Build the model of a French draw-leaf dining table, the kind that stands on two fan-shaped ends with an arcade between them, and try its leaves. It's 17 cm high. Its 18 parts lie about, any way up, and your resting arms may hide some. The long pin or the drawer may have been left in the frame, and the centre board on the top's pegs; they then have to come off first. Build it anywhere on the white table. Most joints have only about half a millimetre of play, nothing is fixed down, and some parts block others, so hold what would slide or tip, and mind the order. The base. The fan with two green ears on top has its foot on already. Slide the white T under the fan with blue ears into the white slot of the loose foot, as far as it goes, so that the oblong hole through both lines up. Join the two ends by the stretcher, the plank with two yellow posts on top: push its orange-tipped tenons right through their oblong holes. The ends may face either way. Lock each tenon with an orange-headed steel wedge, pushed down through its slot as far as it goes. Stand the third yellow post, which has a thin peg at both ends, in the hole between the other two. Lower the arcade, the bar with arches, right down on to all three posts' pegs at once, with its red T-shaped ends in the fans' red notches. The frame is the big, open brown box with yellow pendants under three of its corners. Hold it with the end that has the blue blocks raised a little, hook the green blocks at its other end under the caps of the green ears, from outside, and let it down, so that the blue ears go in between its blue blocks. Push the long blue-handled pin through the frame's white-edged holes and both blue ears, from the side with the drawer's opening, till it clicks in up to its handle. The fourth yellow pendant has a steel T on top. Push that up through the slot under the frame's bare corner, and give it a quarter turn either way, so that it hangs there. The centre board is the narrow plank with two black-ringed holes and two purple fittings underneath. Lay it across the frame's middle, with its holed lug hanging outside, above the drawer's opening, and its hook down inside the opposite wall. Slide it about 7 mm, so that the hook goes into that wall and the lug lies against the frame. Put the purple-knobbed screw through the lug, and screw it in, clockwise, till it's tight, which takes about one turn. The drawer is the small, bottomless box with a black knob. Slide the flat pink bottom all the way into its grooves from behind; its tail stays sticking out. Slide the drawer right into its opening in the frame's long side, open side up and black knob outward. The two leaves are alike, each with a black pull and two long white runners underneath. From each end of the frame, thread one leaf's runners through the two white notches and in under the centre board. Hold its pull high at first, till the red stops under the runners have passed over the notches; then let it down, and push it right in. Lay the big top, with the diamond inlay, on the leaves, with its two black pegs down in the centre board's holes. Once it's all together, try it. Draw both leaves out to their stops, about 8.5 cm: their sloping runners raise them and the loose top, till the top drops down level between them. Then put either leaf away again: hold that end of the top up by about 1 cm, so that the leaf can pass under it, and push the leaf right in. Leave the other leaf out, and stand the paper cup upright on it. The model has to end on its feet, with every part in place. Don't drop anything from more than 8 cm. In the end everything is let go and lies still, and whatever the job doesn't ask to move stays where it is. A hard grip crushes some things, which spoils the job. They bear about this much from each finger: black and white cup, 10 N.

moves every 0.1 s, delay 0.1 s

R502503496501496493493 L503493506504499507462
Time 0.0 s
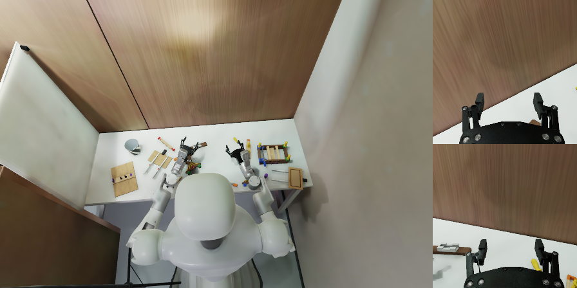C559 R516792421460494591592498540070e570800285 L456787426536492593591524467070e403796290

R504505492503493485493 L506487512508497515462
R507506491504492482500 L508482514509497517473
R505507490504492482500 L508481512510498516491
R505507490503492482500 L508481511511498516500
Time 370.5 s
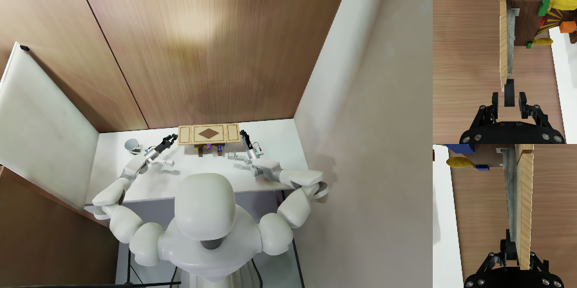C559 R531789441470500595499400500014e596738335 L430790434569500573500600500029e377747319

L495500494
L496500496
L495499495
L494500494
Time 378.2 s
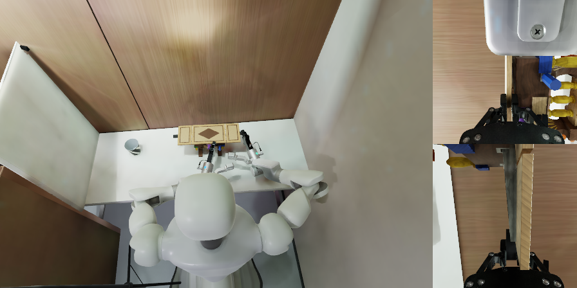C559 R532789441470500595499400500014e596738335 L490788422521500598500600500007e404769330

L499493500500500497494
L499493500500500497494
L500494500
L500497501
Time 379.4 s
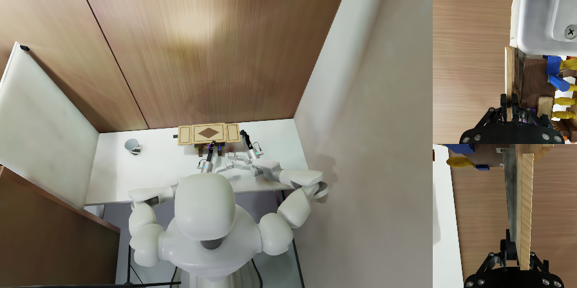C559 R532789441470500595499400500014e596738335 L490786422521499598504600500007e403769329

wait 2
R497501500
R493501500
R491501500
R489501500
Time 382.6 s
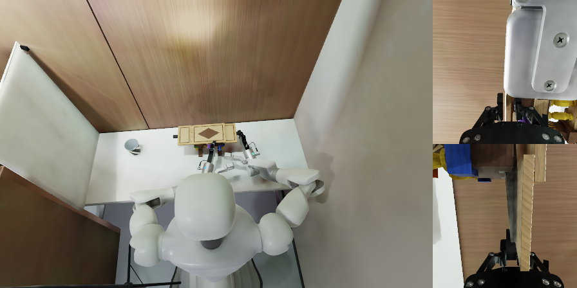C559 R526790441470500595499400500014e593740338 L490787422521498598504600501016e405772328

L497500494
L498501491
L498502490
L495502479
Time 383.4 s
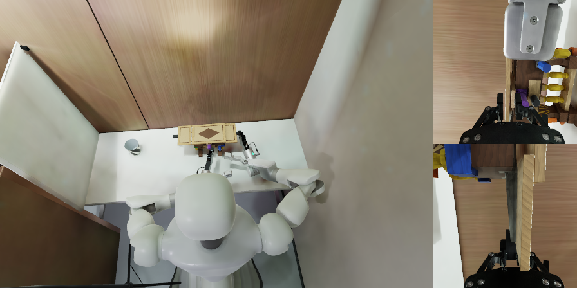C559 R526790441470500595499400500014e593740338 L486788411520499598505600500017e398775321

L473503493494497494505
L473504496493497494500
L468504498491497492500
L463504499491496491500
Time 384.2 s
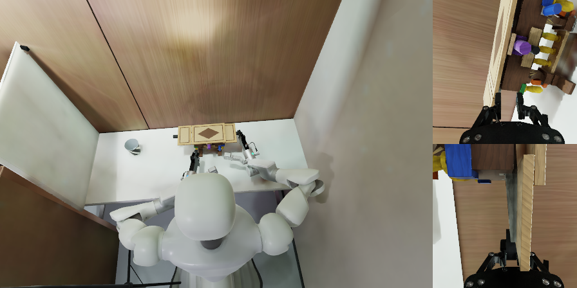C559 R525790441470500595499400499014e593740338 L463791408512515598526595482022e385775307

R493501500 L477502501495498495500
R493501500 L478502502495498495500
R491502500 L471505503492497493500
R489502500 L463503505492495493500
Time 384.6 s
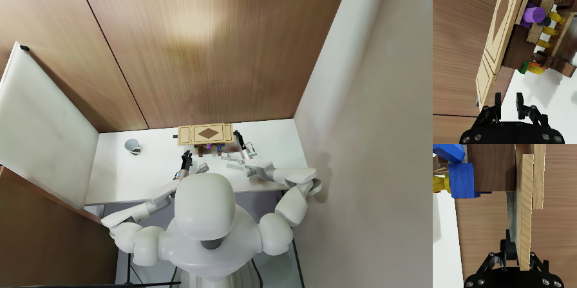C559 R521790441469500595499400499014e591740339 L451792408510524597536590474022e379773301

R494501500 L477501503495497495500
R494501500 L478501503494498495500
R491502501 L471504504492497493500
R489502501 L462502506492495492500
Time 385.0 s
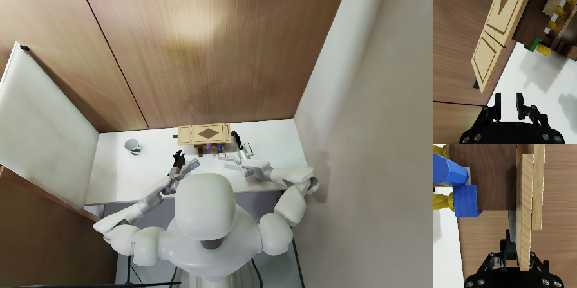C559 R517790441469500595499400500014e589741341 L440794409508533594545583467022e374769296

R494501500 L476503504495497495500
R494501500 L475502504495497496500
R491502500 L470505504492497493500
R489502500 L461503507492495492500
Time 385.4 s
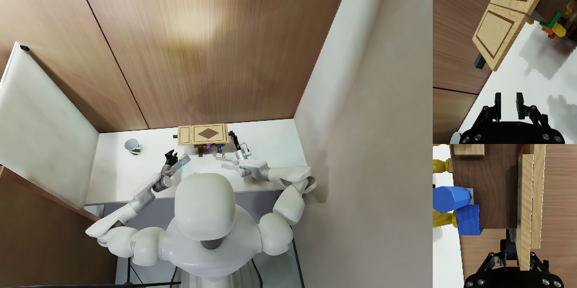C559 R514791440469500595499400499014e586742342 L429795411507541591555574462022e370765292

R494501500 L475502504495497495500
R498501501 L476502504495497496500
R499501501 L470505504492497493500e495494493
R498501501 L461503506491495493500
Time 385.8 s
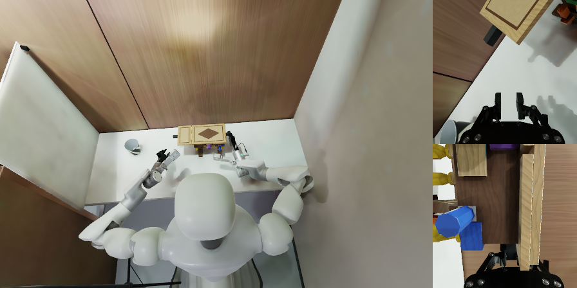C559 R511791440469500595499400500014e585743343 L417796412508549587563565458022e367761289

L475502504495497495500
R500501500 L476501505495497495500
R500501500 L470504505492496493500
R499501500 L460501507492495493500
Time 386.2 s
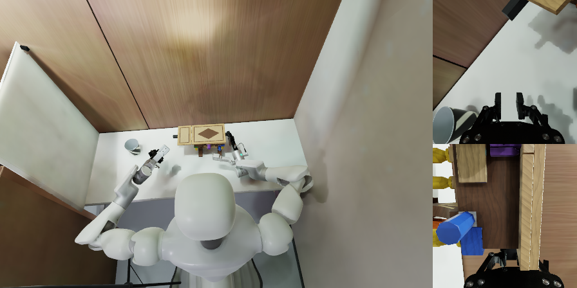C559 R510791440469500595499400499014e584743344 L408798413509556582570555455022e366759287

R499501500 L475500505496497495500
L475500507496497495500
L471503508492497493500
L462500511492495493500
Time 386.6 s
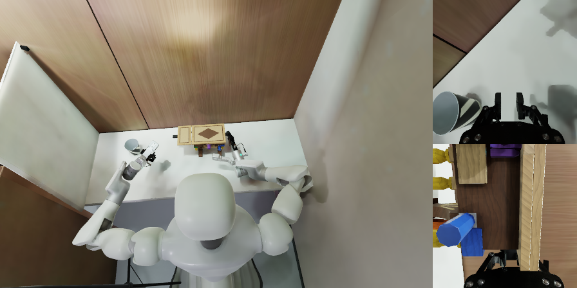C559 R510791440470500595499400499014e584743344 L394800415511564576578542453022e365756288

L476499508495497495500
L478501508495497495500
L475503510493497493500
L471502511494496493500
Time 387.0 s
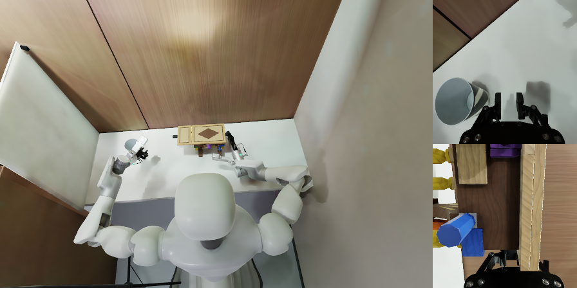C559 R510791440470500595499400499014e583743344 L383801417514570570583530454022e365755291

L476501510495497495500
L488500506497498497500
L491499506498498498500
L491501505497499497500
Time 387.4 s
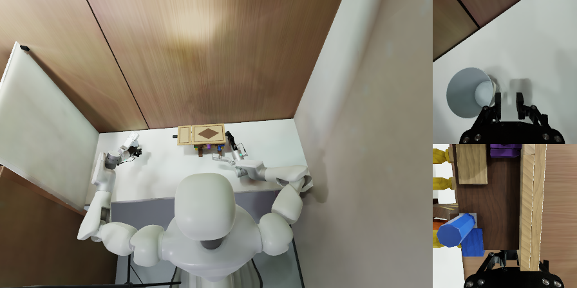C559 R510791440470500595499400499014e583743344 L374801420515573566587522456022e367754296

L489501505498499497500
L492500505499499498500
L494500504498499498500
L495500504
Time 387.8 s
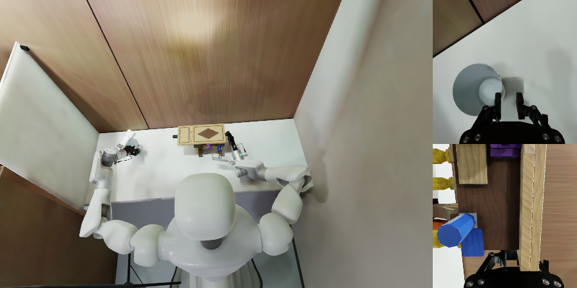C559 R510791440470500595499400499014e583743344 L370802421517575564588517456022e368754299

L494500504498499499500
L495500503498500498500
L496499503
L498500502
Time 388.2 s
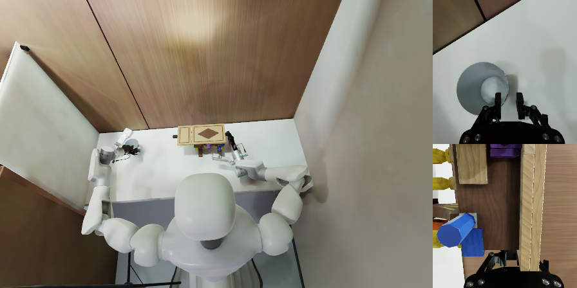C559 R510791440470500595499400499014e583743344 L368802422518576562589514457022e369753302

hold
L502500501
L502500501
hold
hold
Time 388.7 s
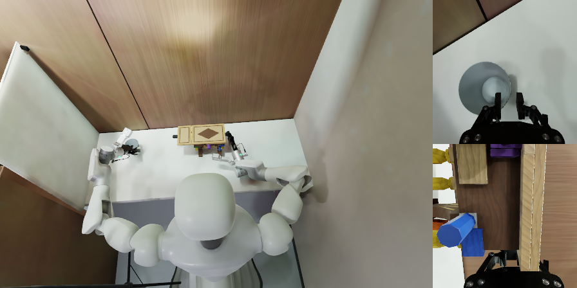C559 R510791440470500595499400499014e583743344 L367802422518576562589514457022e369753303

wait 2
L502508506
L504517513
L505517512
L503511509
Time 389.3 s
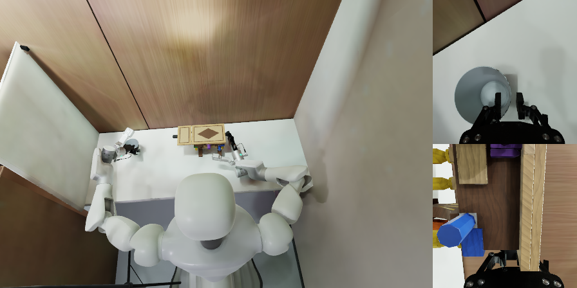C559 R510791440470500595499400499014e583743344 L368806426519576562589514456022e371755306

L501508507
L502508507
L501505504500499500484
L500501502500499500484
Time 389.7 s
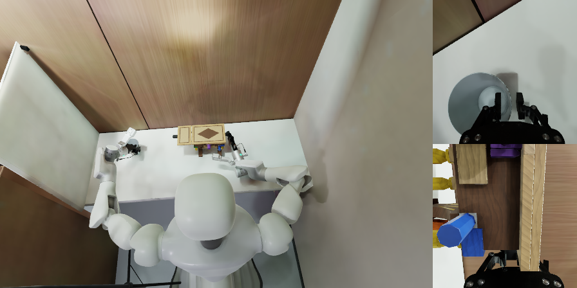C559 R510791440470500595499400499014e583743344 L369810428519576562589514456019e373756309

L500500500500500500490
hold
hold
hold
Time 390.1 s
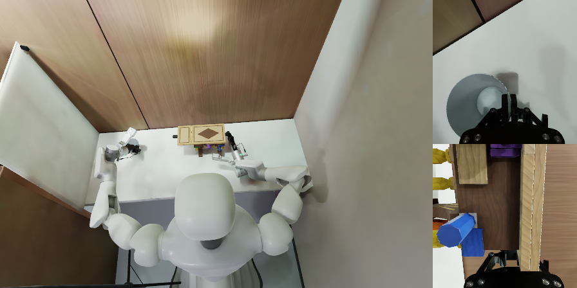C559 R510791440470500595499400499014e583743344 L369810429518576562589514457004e373756309

hold
L500497500
L500495500
L499487500
L498480500
L498476500
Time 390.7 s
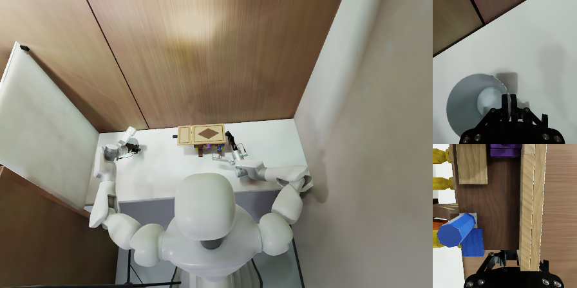C559 R510791440470500595499400499014e583743344 L369807429519576562589514456004e373755309

L499477500
L499486500
L499495500
hold
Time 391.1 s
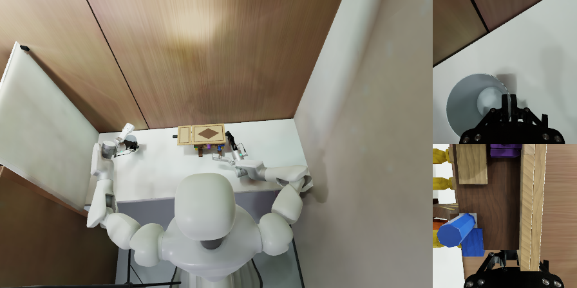C559 R510791440470500595499400499014e583743344 L369800429519576563589514457004e372752309

hold
R500500500500499500517 L498485499499501500500
R500500500500499500517 L497470499499502500500
R501500501500500499513 L494460502501503500500
R501496502 L495474501
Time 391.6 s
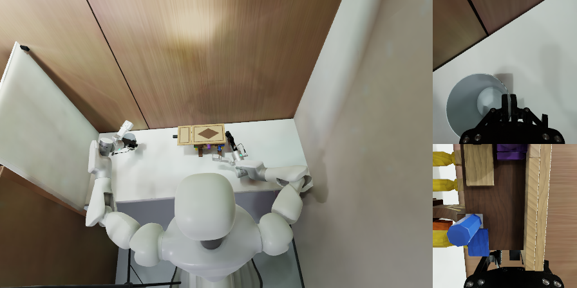C559 R509792440469501595499400500028e583743344 L369792428521576561588513454004e371749310

R501496502 L495474501501501500500
R501496502 L496469500499503500500
R501497501 L495461501500503500500
R501498501 L498472503
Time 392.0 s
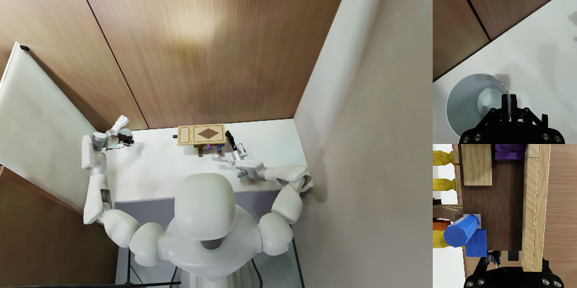C559 R509792440469500595499400500029e583743344 L368781428523577560586513450004e371744312

L500474502501502500500
L501469501500503500500
L501465502500503500500
R501500498 L513471502500503499500
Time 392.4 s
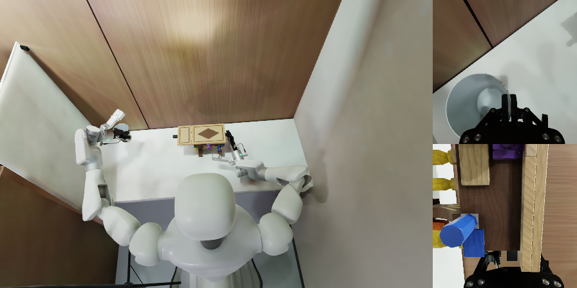C559 R509791440469500595499400500029e584743344 L367769428525577559584513447004e372738315

R502501496 L525476501501503499500
R504501486 L534487500500503500500e497493497
R506501478 L537495500500503500500e497495496
R506501478 L529500499
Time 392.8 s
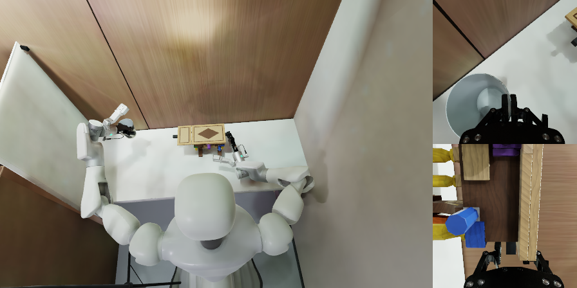C559 R511791437470500595499400500029e586743342 L378761429529576558582511444004e372734316

R505501478 L530500499
R506500476 L534502499500502500500
R505502478 L532502499
R503502488 L533502499
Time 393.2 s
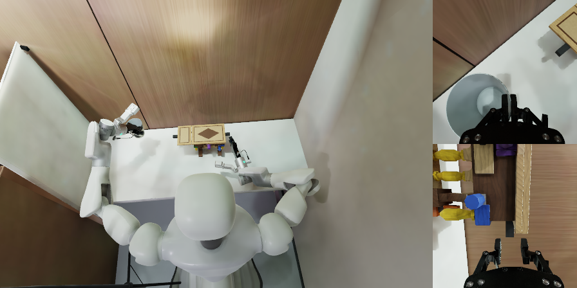C559 R514791428469500595499400499029e591742339 L391761429529576557581512443004e372735316

R500502496 L536502499500502500500
R500502499 L535502499500503500500
L534502500e505499506
R500502499 L535502500500502499500e506499507
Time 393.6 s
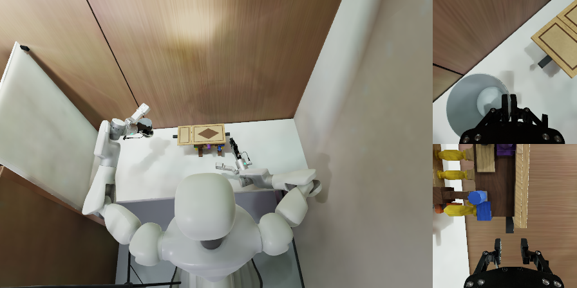C559 R514791426469500595499400500029e592742338 L404761430530576557580512441004e374737318

R500502499 L532501499
L533500499499502500500
L537501499
L534501499500502500500
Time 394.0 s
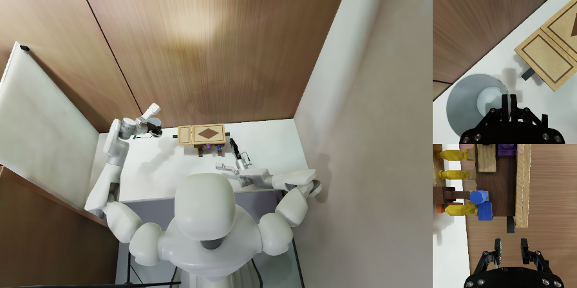C559 R514791426469500595499400500029e592742338 L417762430531577556579511440004e377738321

L534502499
L535502499500502500500
L535501499500503499500
L533501499
